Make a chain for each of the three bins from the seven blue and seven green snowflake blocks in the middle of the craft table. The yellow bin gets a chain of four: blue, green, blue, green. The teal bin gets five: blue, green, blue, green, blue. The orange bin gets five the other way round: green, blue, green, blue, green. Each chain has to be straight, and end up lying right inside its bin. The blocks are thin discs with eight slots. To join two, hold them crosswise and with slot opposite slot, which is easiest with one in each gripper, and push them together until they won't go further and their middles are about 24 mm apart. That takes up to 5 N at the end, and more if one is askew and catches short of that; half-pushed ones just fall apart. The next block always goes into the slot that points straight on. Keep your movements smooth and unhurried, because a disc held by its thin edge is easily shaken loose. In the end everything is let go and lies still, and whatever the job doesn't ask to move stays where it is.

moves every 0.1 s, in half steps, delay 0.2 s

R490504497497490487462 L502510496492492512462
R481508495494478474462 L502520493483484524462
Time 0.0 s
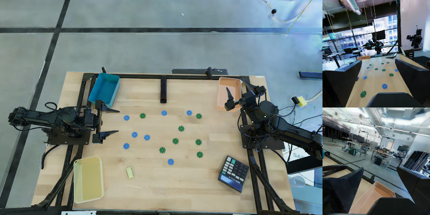C565 R589702377464497593590471533080 L456702328600495500501518402080

R475510492492472468474 L502522493480480529475
R475510492493474469493 L503522495478478530493
R475508492493474469500 L503522490478480530500
R477510493493474469500 L504524492480480529500
R478510492492474468500 L504524492481480531500
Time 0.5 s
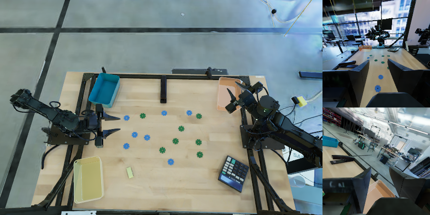C565 R583704375448513584572453552042 L457707326597519515514504401043

R478510492492474468500 L503524490480480529500
R477508490493472469500 L501524492478480530500
R477510490493472469500 L503526490478482530500
R477510490492474468500 L503522490478482530500
R479510493493476469500 L503522490480482529500
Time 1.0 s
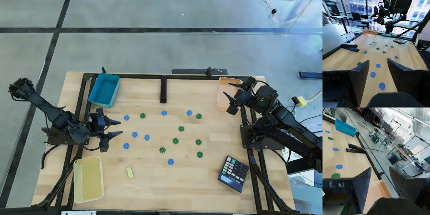C565 R577706372435533569543441569042 L457713324585547524531492405043

R488506497495484481500 L501514494488488517500
R489506496496484483500 L501512494490490516500
R487508493495484481500 L501514492488488520500
R486506496497484480500 L501514492485488520500
R486506496495484481500 L501514492488488517500
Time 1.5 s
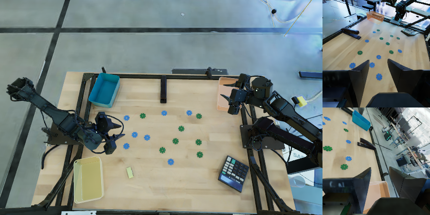C565 R574708371434550556518438576042 L458719322570566527545489411043

R488506494496486483500 L501514494490490516500
R489506493496486483500 L501512494490490516500
R492506496496488485500 L499510496491492515500
R493504498497490487500 L499508496490492513500
R493504498498490488500 L500508497492492512500
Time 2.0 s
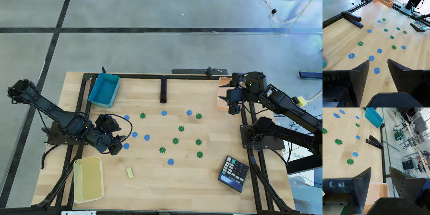C565 R571709369436561546500440580042 L458722321558577526554488417043

R493502498498490488500 L502508496493492511500
R494502499497492490500 L500508497493494511500
R493504498497492490500 L499508496492494509500
R493504498498492491500 L499508496492494509500
R495504497497492490500 L501506494495494509500
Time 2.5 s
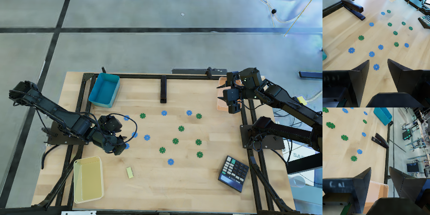C565 R569711369439569539487443581042 L458724320549584524560487421043

R495504497497492490500 L500506497495494509500
R493504498497492490500 L500508497493494511500
R493504498500492490500 L499508496493494511500
R493502498500492490500 L499506496493494511500
R495504497497492490500 L499506496493494508500
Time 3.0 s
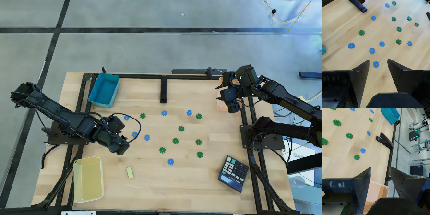C565 R567712368442574533477446581042 L458726319540589522566488426043

R496504498498494491500 L500506497495496507500
hold
hold
hold
hold
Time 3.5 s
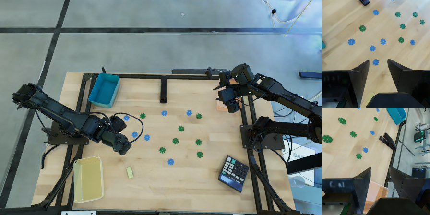C565 R566712368445578530471448580042 L458727318536591520569489428043

hold
L500504497495496507500
L501518492486488521500
L500530484474478538500
L499536480468470546500
L502530480468470543500
L501520489478478530500
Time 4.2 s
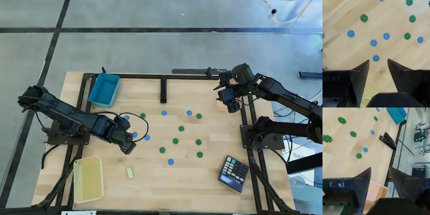C565 R566712368445578530471448580042 L458732316512599509579496439043

L501508494491490515500
hold
hold
hold
hold
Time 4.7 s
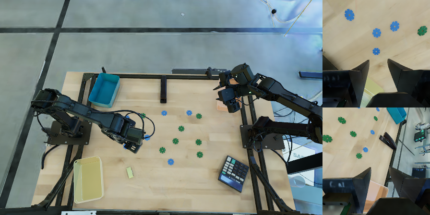C565 R566712368445578530471448580042 L458735314499600501585502448043

R498498501
R491496502498498497500
R478488502495494494500
R467484503495490491500
R457484504494488487500
R447484504492486483500
R437484502491484482500
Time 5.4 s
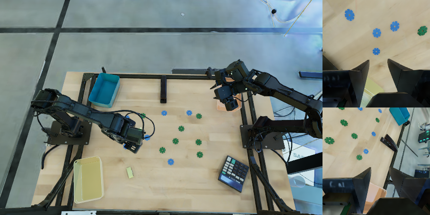C565 R560710368448582524463453580042 L458735314499600501585502448043

R429490501492482481500
R419498498494480479500
R413508493494480477500
R409516486493480475500
R408526478494478474500
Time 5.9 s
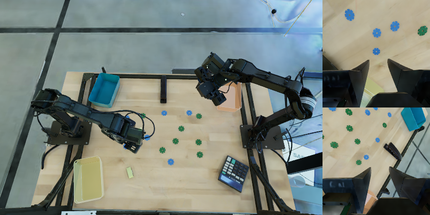C565 R542709368461592511443467575042 L458735314498600501585502448043

R409536473496478475500
R414542466497478477500
R422548463497478477500
R431554458497478477500
R439556456498480478500
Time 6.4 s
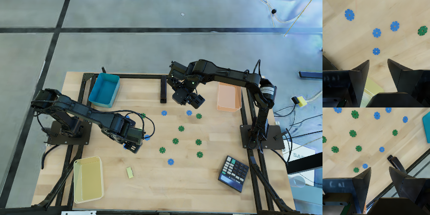C565 R520719360481598501424485564042 L458735314498600501585502448043

R451552458501484482500
R460548463500486484500
R471542467500488487500
R480532475500490490500
R489518486501494494500
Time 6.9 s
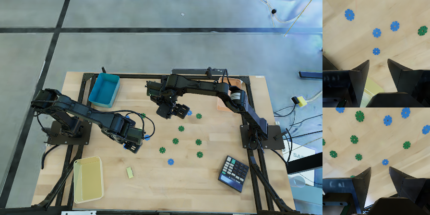C565 R509732350497600499415498552042 L458735314498600501585502448043

R496508495
hold
hold
hold
hold
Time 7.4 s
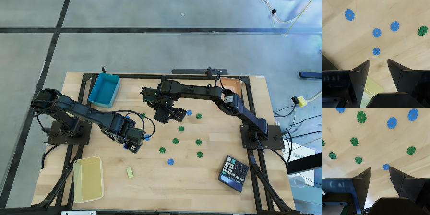C565 R508734348499600499413500550042 L458735314498600501585502448043

hold
L500512500
L501542502
L500576503
L495592504500498500500
L491584505
L490558503
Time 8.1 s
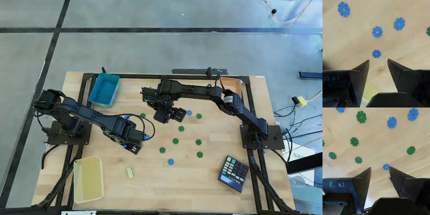C565 R508734348499600499413500550042 L457747314498600501586502448043

L497524500
L500506500
hold
hold
hold
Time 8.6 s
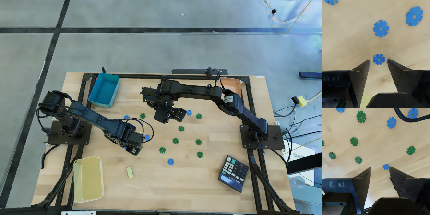C565 R508734348499600499413500550042 L456755315499600501586502449043

R497500500500504500500
R491506502500510503500
R481512505501518507500
R471520508502528512500
R463524509501536514500
R456528509498542517500
R453530512498546520500
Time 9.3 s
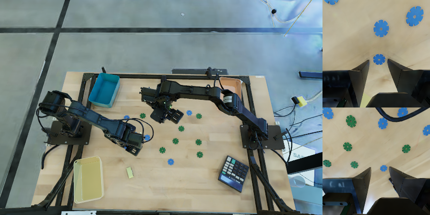C565 R502738350492600500424494564042 L456755315498600501586502449043

R449530513496550521500
R446530512495552522500
R446530512492554525500
R447528514489554524500
R450528512486554524500
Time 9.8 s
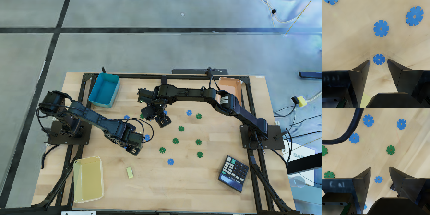C565 R489745353475597505460485591042 L456755315498600501586502449043

R452522513486550524500
R455520511486546524500
R461518508486542521500
R468516508487536518500
R475512507488528514500
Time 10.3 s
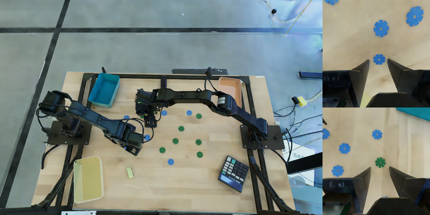C565 R477751357459591509504492600042 L456755315498600501586502449043

R484508505490520510500
R491506502495512507500
R496502501498506504500
hold
hold
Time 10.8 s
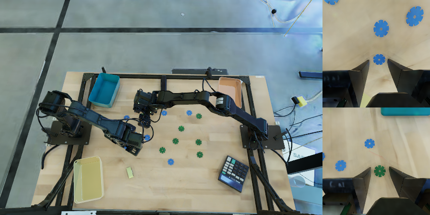C565 R473753358453588511521499598042 L456755315498600501586502449043

hold
hold
R494502502499500498466
R489504506500500500466
R493508503500500500478
R497510502
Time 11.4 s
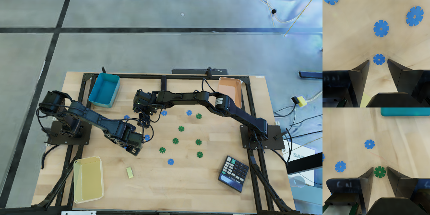C565 R472753358453588511521499598012 L456755315498600501586502449043

R500510500
R498506501
R499506498
R500504500
hold
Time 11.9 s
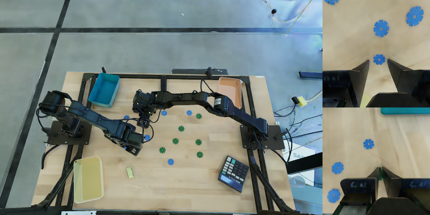C565 R472755359453588511521499598006 L456755315498600501586502449043

R500504500
R507502499
R516502498
R519500498
R519498495
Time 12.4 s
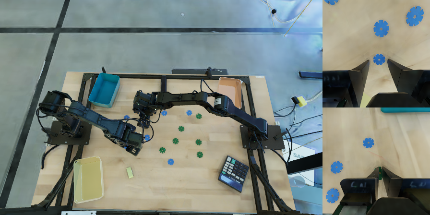C565 R473756358454588511521499598006 L456755315498600501586502449043

R516502495
R516508498
R517506496
R519502495
R517502496
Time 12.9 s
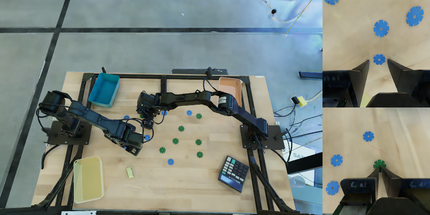C565 R478756357453588511521499598006 L456755315498600501586502449043

R517502496
R516504498
R517504496
R517500496
R517498496
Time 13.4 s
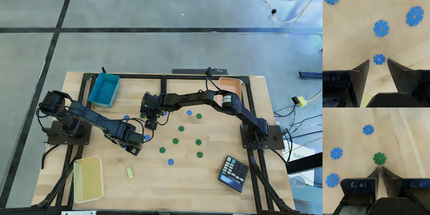C565 R482757356453588511521499598006 L456755315498600501586502449043

R519500495
R520502497
R519506495
R517504496
R517502496
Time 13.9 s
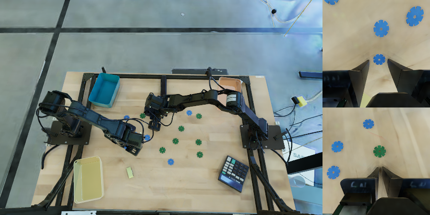C565 R487757355453588511521499598006 L456755315498600501586502449043

R520502497
R522502495
R522502495
R517504496
R517504496
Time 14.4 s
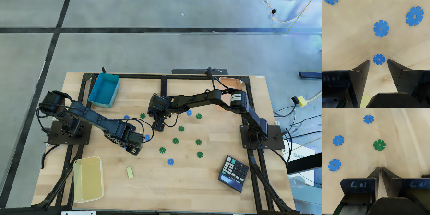C565 R492757354453587511521499598006 L456755315498600501586502449043

R520504497
R520506497
R509508498
R510508497
R516506498
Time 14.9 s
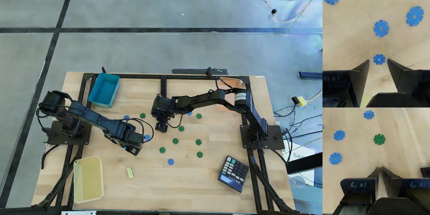C565 R495757354452587511521499598006 L456755315498600501586502449043

R516506498
R516506498
R515506496
R515506496
R513506497
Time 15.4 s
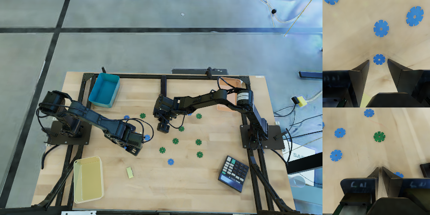C565 R498757353452587511521499598006 L456755315498600501586502449043

R513506497
R510506497
R512506498
R512506498
R510506497
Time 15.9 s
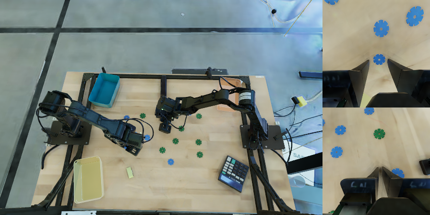C565 R500757353452587511521499598006 L456755315498600501586502449043

R509506498
R512506498
R512506496
R510506497
R512506498
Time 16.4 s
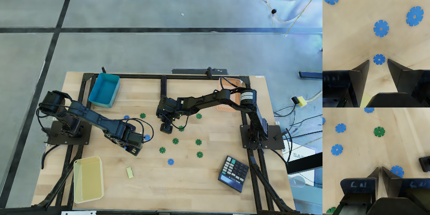C565 R501757352452587511521499598006 L456755315498600501586502449043

R512504498
R510506497
R506506498
R504506499
R503504500
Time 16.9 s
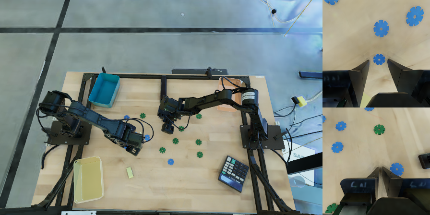C565 R503757352452587511521499598006 L456755315498600501586502449043

R504504499
R500500500
hold
hold
hold
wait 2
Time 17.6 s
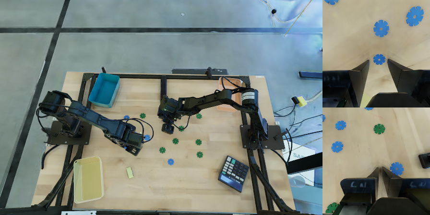C565 R503757352453587511521499598006 L456755315498600501586502449043

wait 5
R500486500501500502535
R500470500501500502535
R500476503500500500524
R497486500498500501506
R497494500
R498496501
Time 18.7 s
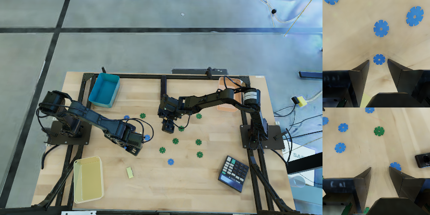C565 R503754352453588511521499598041 L456755315498600501586502449043

R497496500
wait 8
R500502500502498499500
R498502501505492496500
R498504501508486491500
R500506500512476486500
R498506501512468483500
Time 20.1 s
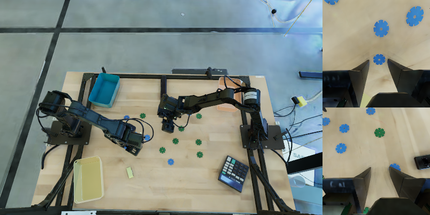C565 R503754352454588510516497599041 L456755315498600501586502449043

R500506503514462479500
R501506502515458478500
R503506500514454476500
R503504498513450474500
R504502499513446474500
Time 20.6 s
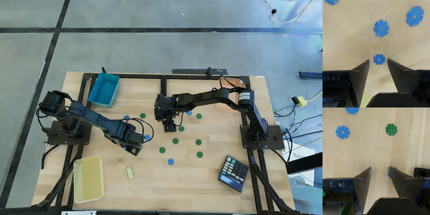C565 R503755352467594507481486597041 L456755315498600501586502449043

R507502499510446474500
R509500498508446475500
R512496498505448478500
R512498498504450479500
R510496497502456480500
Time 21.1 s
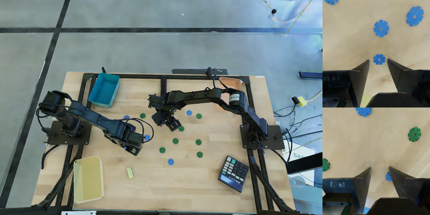C565 R505755351485599502437488577041 L456755315498600501586502449043

R510496497502462483500
R510496500500468487500
R507496499500476490500
R504500499499486493500
R503500500500494497500
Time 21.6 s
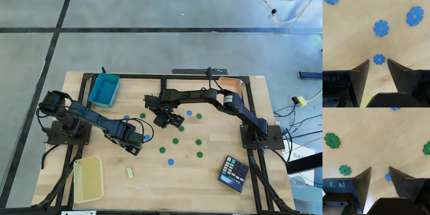C565 R507754350497600500415498553041 L456755315498600501586502449043

hold
hold
hold
hold
hold
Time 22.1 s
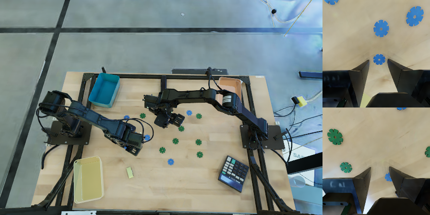C565 R508754350498600499414499551041 L456755315498600501586502449043

R498500501500502500500
R493504501500508503500
R483502504501518507500
R474504506500528510500
R466504509500536513500
R458504508499542518500
R453502509498546520500
R450504512496550521500
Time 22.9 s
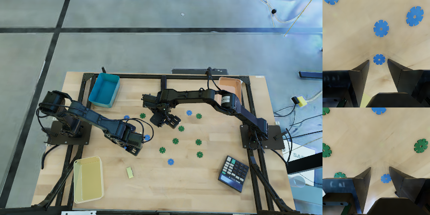C565 R501755351489599502430491570041 L456755315498600501586502449043

R448502511495552522500
R446498512492554525500
R446496510489554524500
R449494510487552526500
R449494510487550526500
